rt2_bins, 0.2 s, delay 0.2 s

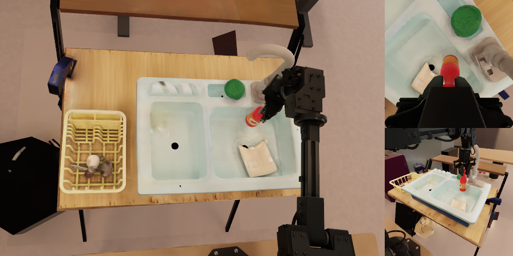R 356 -67 165, -1 0 -100, 75 -66 -1, 15. Camera 158 244 775, 25 -22 -94, -10 -97 20

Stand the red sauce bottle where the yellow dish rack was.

0 127 141 131 130 131 129 255
